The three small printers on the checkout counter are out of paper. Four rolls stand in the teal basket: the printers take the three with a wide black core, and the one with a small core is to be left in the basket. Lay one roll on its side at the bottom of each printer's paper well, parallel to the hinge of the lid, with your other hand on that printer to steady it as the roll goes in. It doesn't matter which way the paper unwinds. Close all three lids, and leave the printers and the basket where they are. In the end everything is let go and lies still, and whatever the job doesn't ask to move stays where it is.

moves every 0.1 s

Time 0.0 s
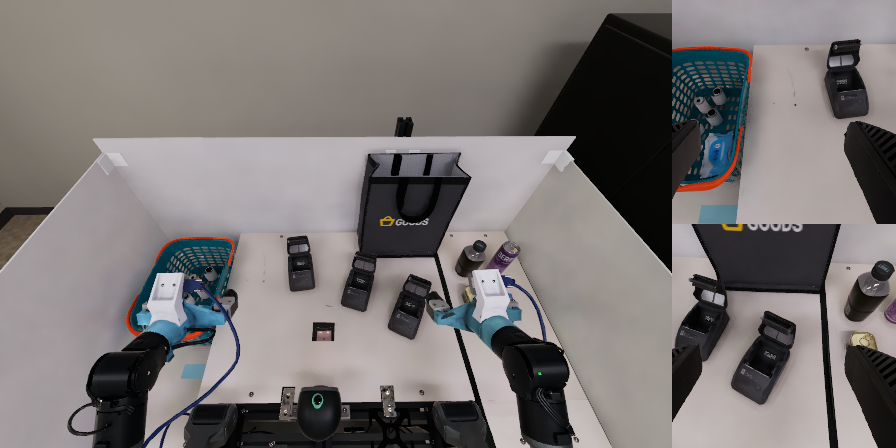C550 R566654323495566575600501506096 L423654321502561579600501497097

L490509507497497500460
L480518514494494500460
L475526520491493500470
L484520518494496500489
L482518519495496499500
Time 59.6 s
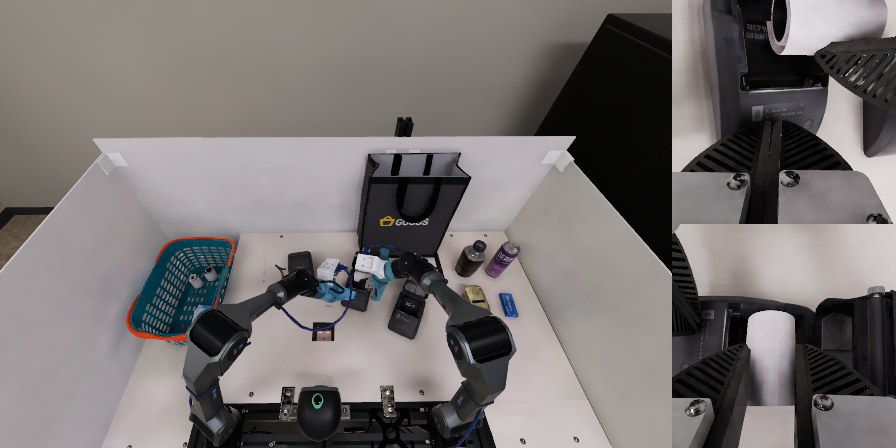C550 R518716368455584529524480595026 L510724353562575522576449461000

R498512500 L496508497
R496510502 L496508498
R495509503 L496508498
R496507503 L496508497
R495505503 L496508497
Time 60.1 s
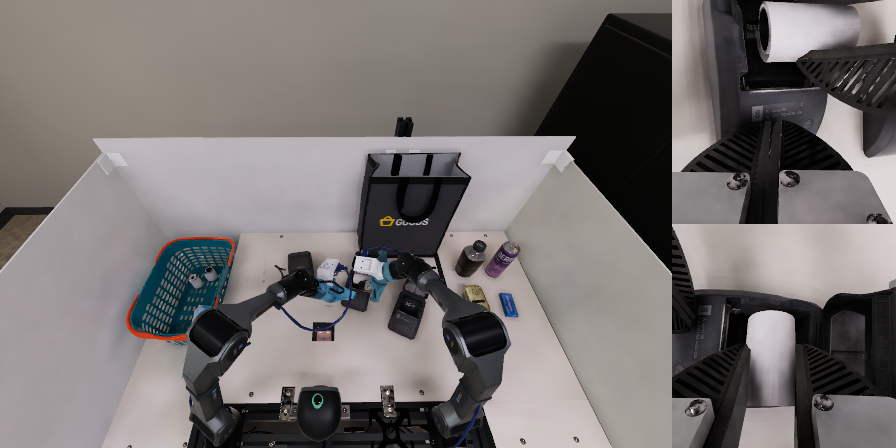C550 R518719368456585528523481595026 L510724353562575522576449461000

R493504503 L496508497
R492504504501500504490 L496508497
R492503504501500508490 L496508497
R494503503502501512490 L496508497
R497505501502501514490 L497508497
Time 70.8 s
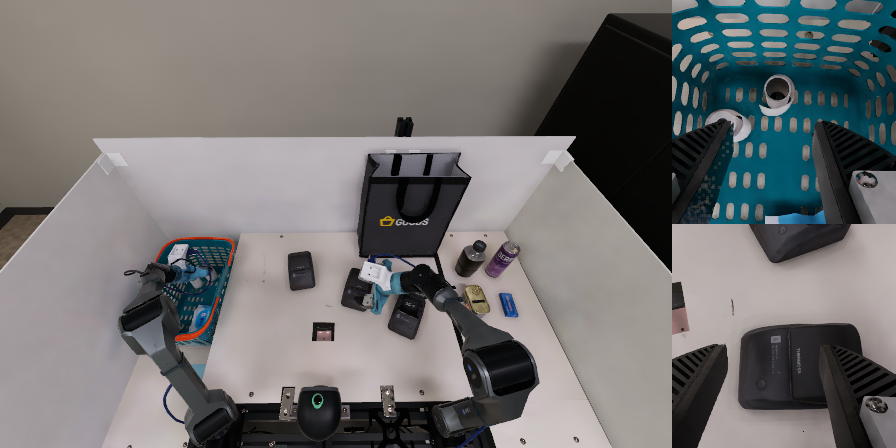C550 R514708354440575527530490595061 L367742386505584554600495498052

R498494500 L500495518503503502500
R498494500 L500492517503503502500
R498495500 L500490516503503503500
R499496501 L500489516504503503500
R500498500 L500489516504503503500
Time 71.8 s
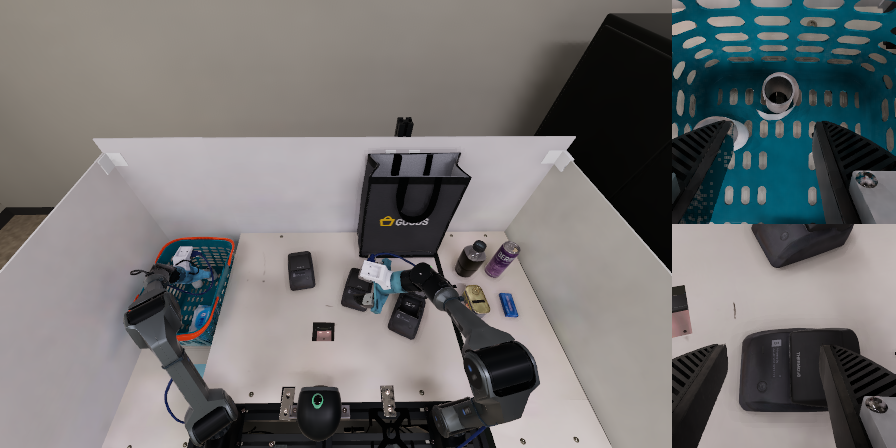C550 R514706354439575526528489595061 L366749389507585552600495495052

L501480513504502502500
L501480513504501502500
L500480512504501502500
L501481512504501502500
L501480512504502502500
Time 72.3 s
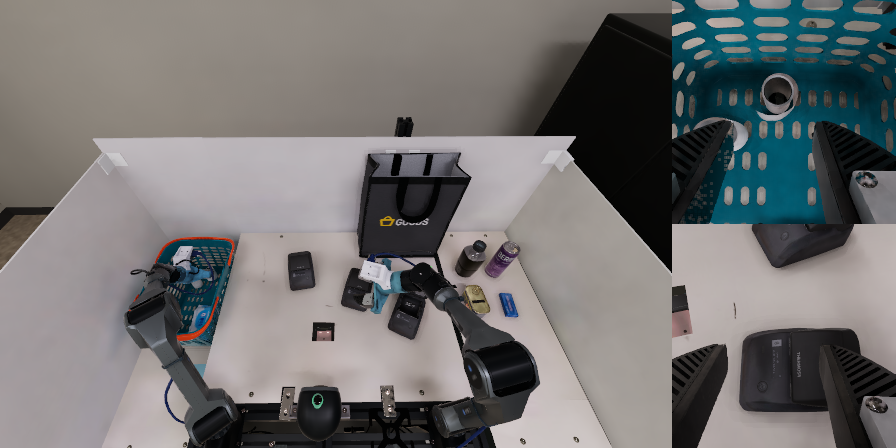C550 R514706354439575526528489595061 L366749389507585552600495496052

L501480512504502502500
L501481512504502502500
L501481512504502502500
L501481512504502502500
L501480512504502502500
L501480512504502502500
L501483510504501502500
L501484509503501502500
L501485509503501502500
L501484509503501501500
L501485508503501502500
L501485508503501502500
L501485508503501501500
L501485508503501501500
L501485507503501502500
L500485508503501502500
L501485508503501501500
L501494519503502501500
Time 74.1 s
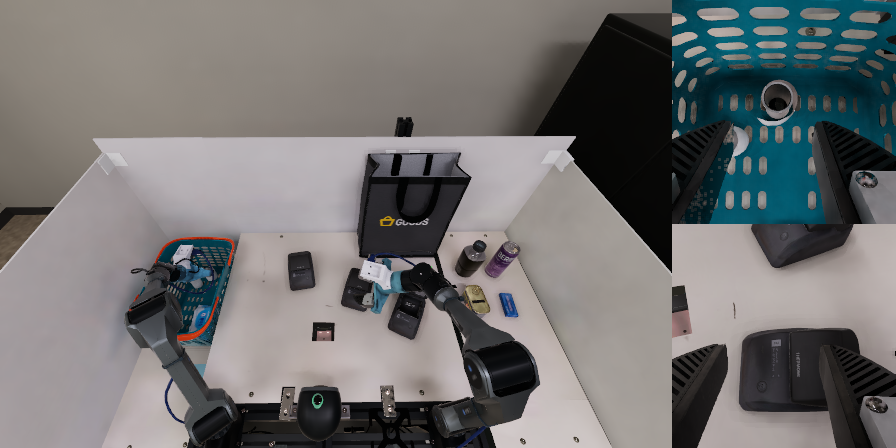C550 R514706354439575526528489595061 L366748390506585553600496495052

L502504530503504501500
L502510531502504501500
L504513525502503501500
L504512519
L502510516
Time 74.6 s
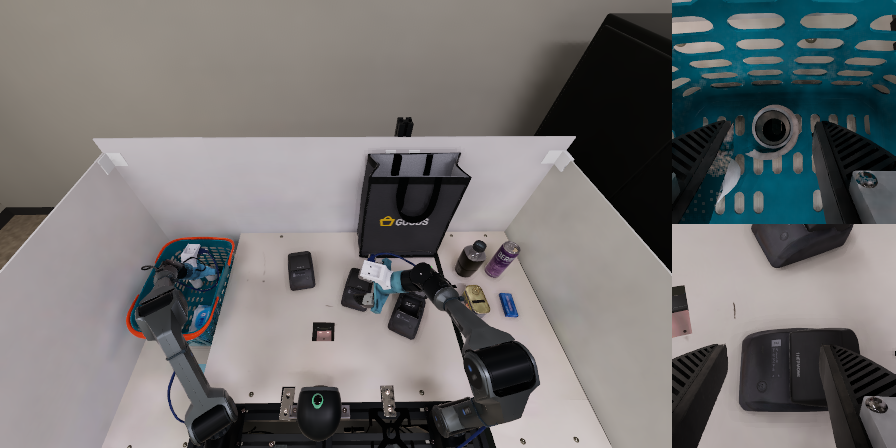C550 R514706354439575526528489595061 L368758397509585552600495492052

L500501515503501502500
L498492514504500502500
L497485513504500502460
L497483512504500502460
L498485511504500502461
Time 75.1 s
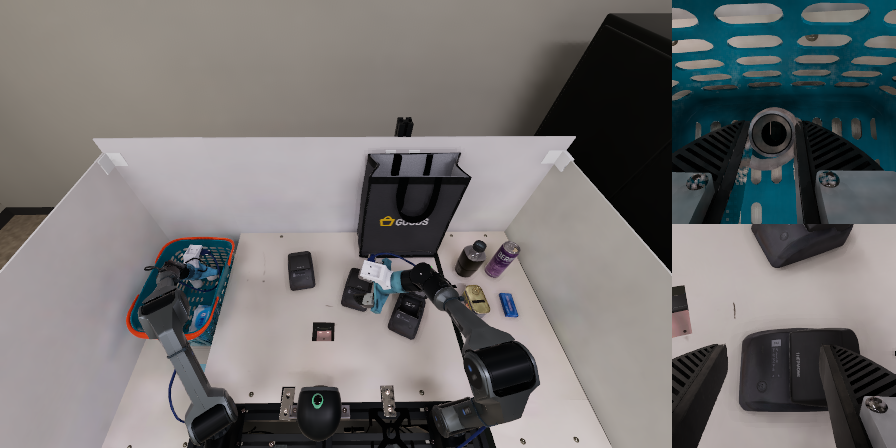C550 R514706354439575526528489595061 L368760398509585552599495491026

L499487509503500502474
L499488509503500502474
L500488509503500502474
L499473507503500502490
L499458504503500502490
L499458504503500501490
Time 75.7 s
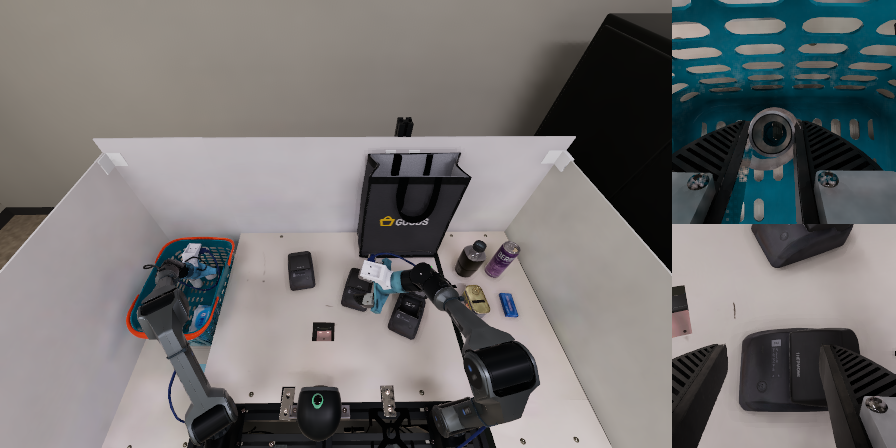C550 R514706354439575526528489595061 L367756398508585552600496492026

L500452498504500501490
L500451491504500501490
L501448485503499500490
L498457490503499501490
L498456491504497500490
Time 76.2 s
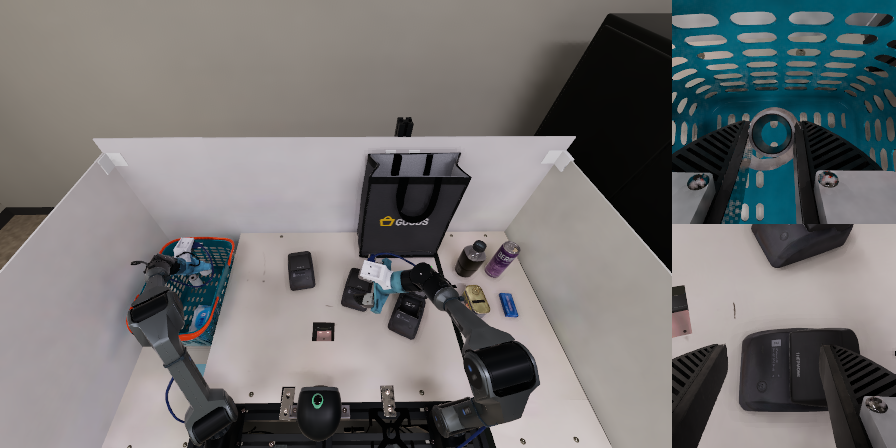C550 R514706354439575526528489595061 L368742394508584554600495492026

L500454490505496499490
L502448488506495498490
L501456493506496499490
L501454494507495499490
L503452493508495498490
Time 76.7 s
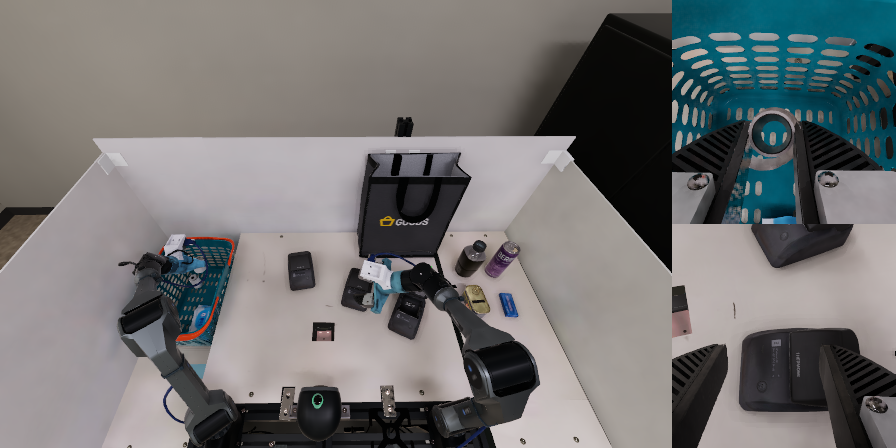C550 R514706354439575526528489595061 L369729389507582557600494497026

L504446491509494498490
L502455495508495498490
L503454494508495498490
L505452492508495498490
L507447489509494497490
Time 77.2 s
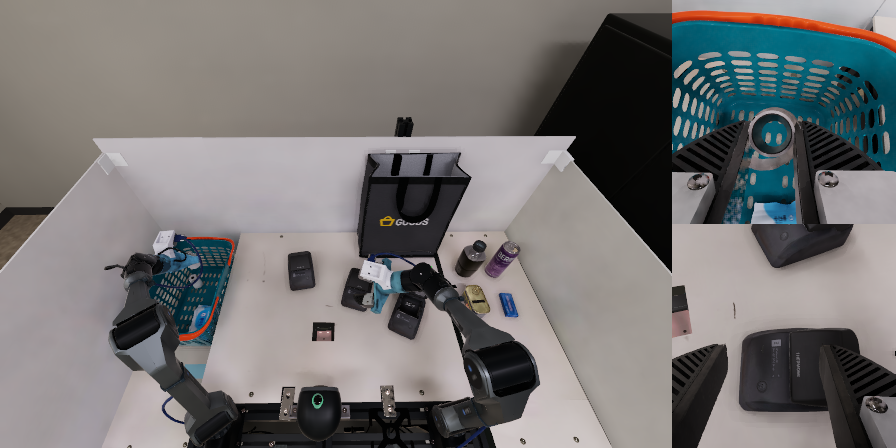C550 R514706354439575526528489595061 L370715385505577563600491503026

L505455493508495498490
L511458492508496497490
L518458490508496495490
L524455487508496494490
L518462492507497495490
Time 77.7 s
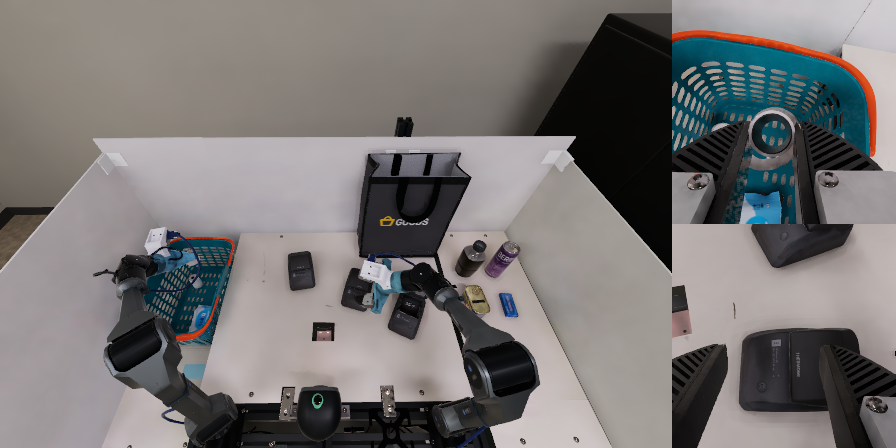C550 R514706354439575526528489595061 L375702380505573568599485508026

L524468492506498494490
L532473491506498492490
L540474488505499490490
L532476493505499492490
L535479495504501492490
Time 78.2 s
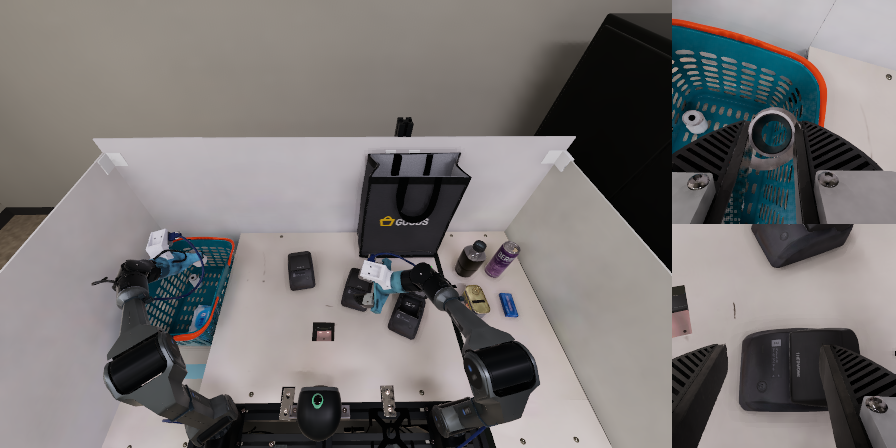C550 R514706354439575526528489595061 L385696374510570571596475511026

L539481494504501491490
L546482492504502489490
L536482495504502492490
L537482495504502492490
L540482493504502491490
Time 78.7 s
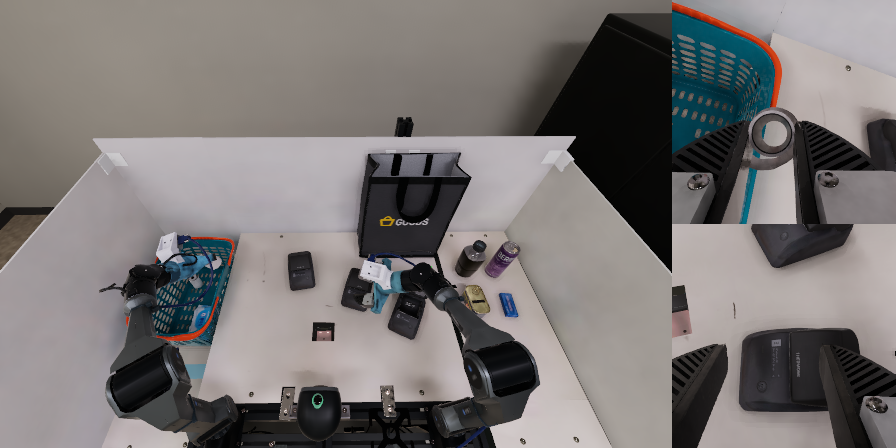C550 R514706354439575526528489595061 L398694370519568571593464510026

L546482491503502490490
L536483494503502492490
R498491495500500505500 L536483494503503492490
R495482490500501510500 L539483493503503491490
R493475485500501514500 L546483490503504489490
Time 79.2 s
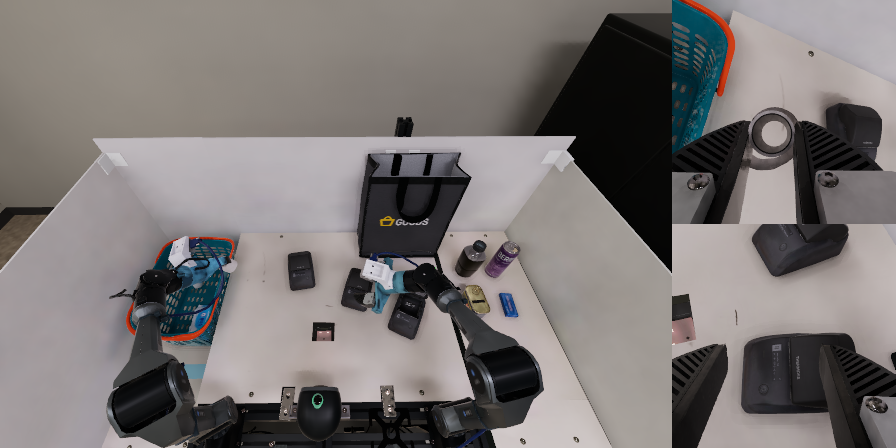C550 R513702353435571528530490595061 L412692366528566570588453508026

R493482487499501511500 L536484493503503492490
R492485486499501512492 L537484493503504492490
R491485484498501513492 L540483492503505491490
R490483481498501515495 L546483490502505489490
R492486485498500512500 L536484493502504491490
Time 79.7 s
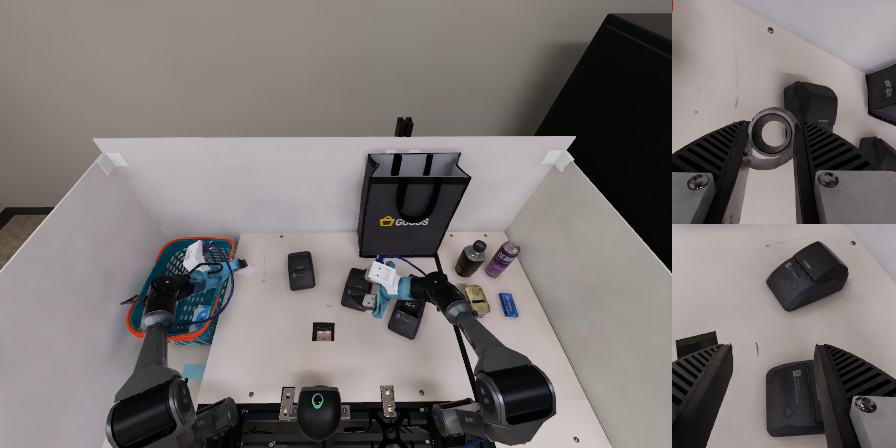C550 R510694348425559529533495594054 L427690361539563567582443505026

R491488485498500512500 L537484492502505491490
R489489483498500513500 L540484491501506491490
R487488479497500515500 L546483488501507490490
R490490484498499511500 L536484491501505492490
R489490484498499512500 L536484491501506491490
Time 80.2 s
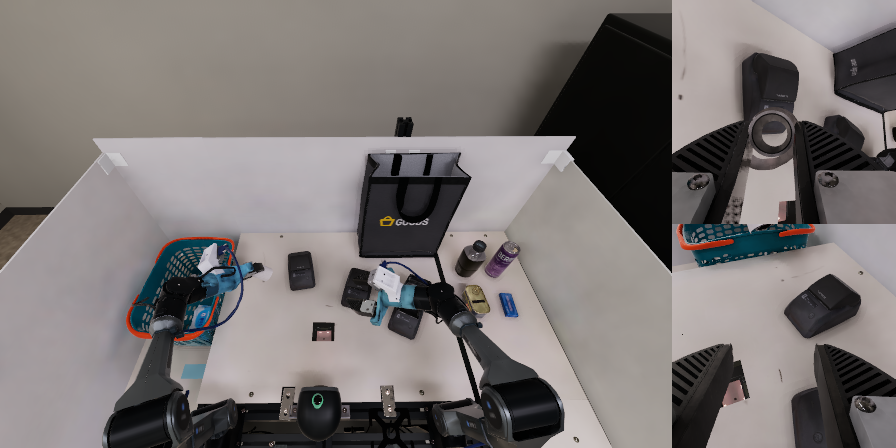C550 R507689342417547529534501594054 L441688357550560563576435502026

R488489482497499513500 L540484490500507490490
R486488478497499515500 L547484487500508489490
R489490483498499512500 L536484490501506491490
R492494489499499507500 L536484490500507491490
R495498494499499504500 L539484489499508490490
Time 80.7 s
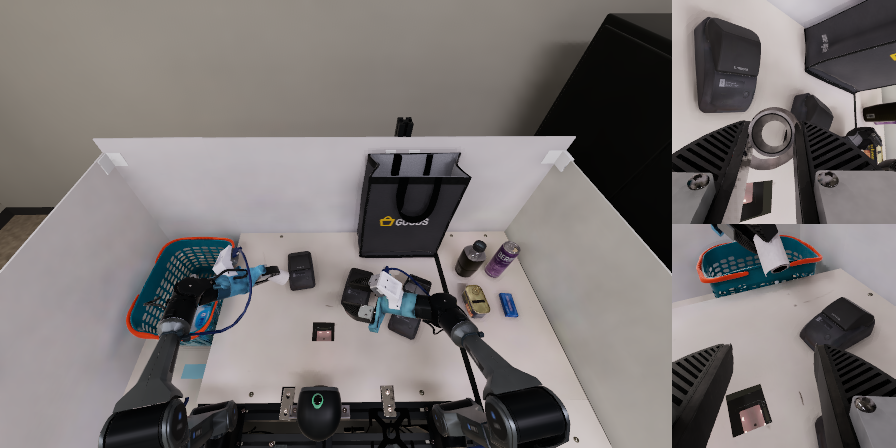C550 R504686338411536529534507594054 L454686353561556556568427499026

R497500496 L547484486497510489490
R497501496 L536485489498508491490
R497501496 L536486489497508491490
R498501496 L539486490497508490490
R498501496 L543485489496509490490
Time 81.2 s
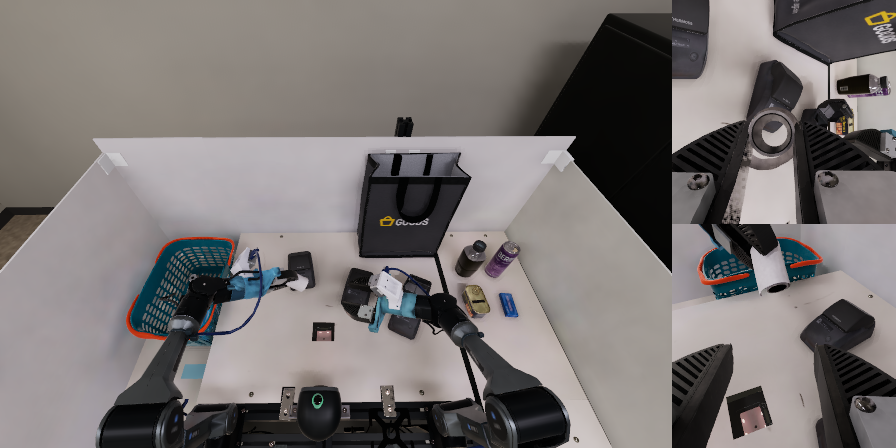C550 R504686337411535529533507594054 L469685347573553545559420498026

R498501496 L535484491498508491490
R498501496 L530484492498507492490
R497502496 L527484494498506493490
R498501497 L526485494498506494490
R498501498 L523485494499506494490
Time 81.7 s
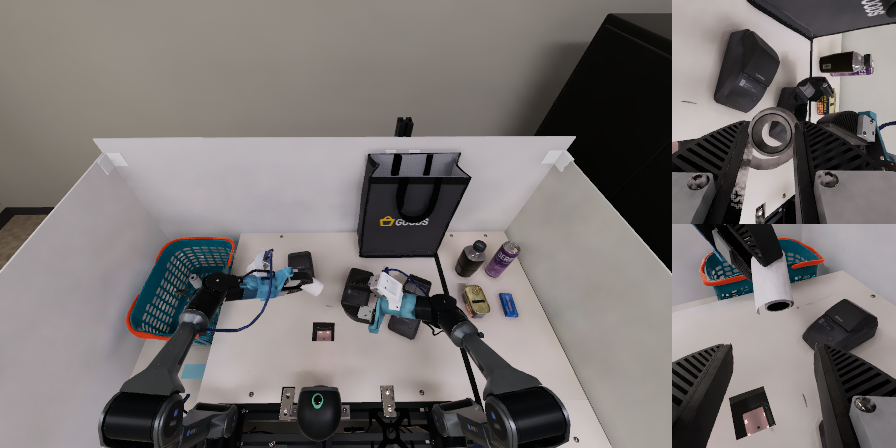C550 R503686337411535529533508594054 L479684344579550535554416499026

R499501499 L520486495500505495490
L517486496500504495490
L515486497500504496490
L514486497501503496490
L514486496501503496490
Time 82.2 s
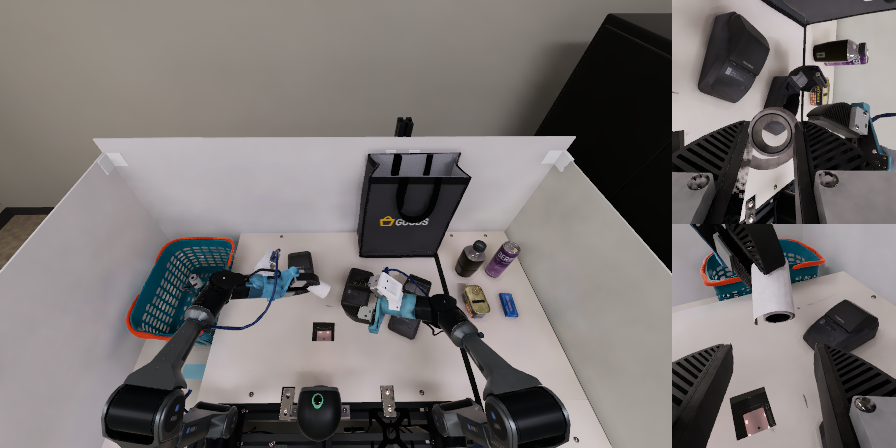C550 R503686337410534528533508594054 L484684342582549530551414500026

L514486496501503496490
L511486498501503496490
L508487499502502497490
L506487499502502497490
L506487499502502497490
L506487499502501497490
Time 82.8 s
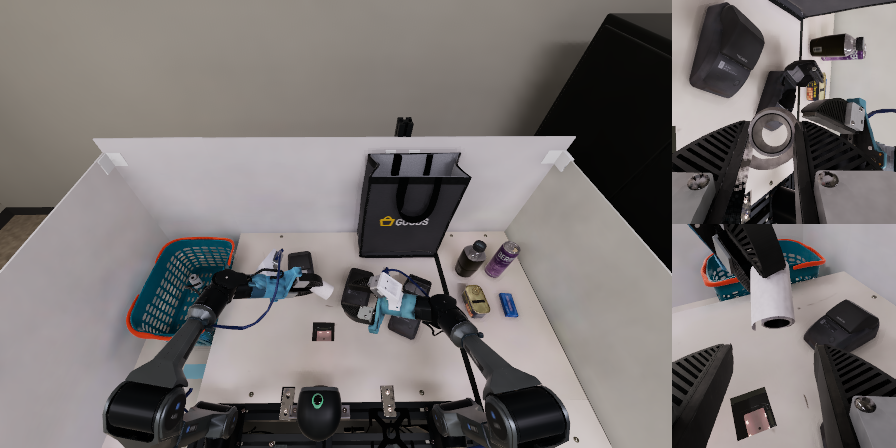C550 R503686337410534528533508594054 L485683342583548528550413500026

L505487499503501497490
L505487499503501497490
L505487499503501498490
L505488499503501498490
L504488499503501498490
L504488499503501498490
L504488499503501498490
L504488499503501498490
L504488500503501498490
L504488499503501498490
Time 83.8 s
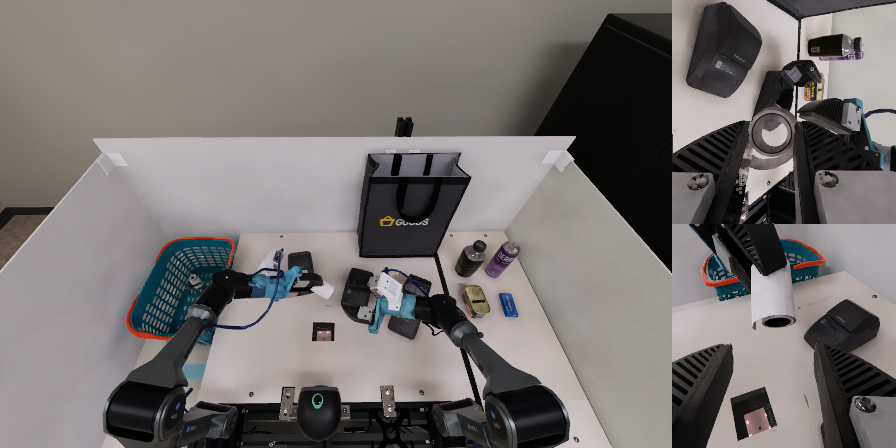C550 R503686337410534528533508594054 L486683342583547528549413501026

L504489499503501498490
L504489499503501499490
L503489499503501499490
L503489500503501499490
L502490500503501499490
L502490500503501499490
L502490499
L502490499
L502490500
L502490500
R488499503500497496500 L502490499
R477497506500494492500 L502490499
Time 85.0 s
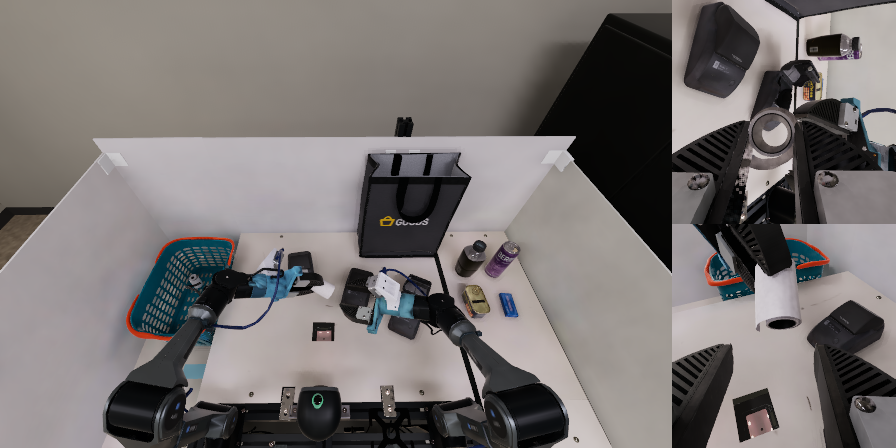C550 R500686336410535525530508595054 L486683342584547528549413500026

R472496510501495490500 L502491499
R476498513502497490500 L502491499
R481500512502498492500 L502491499
R485499511502500493500 L503491499
R488498510502501495500 L502491499
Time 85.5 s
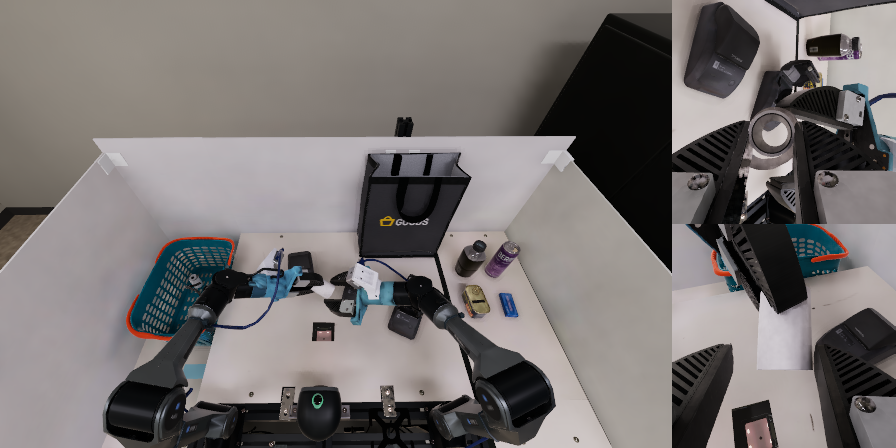C550 R490685339412544519524506597054 L486682342584547528549413500026

R491497510502501496500 L502491499
R493497510502501497500 L502491499
R492494509502501497500 L502491499
R490492509502502498500 L502492499
R494493508502502498500 L502492499
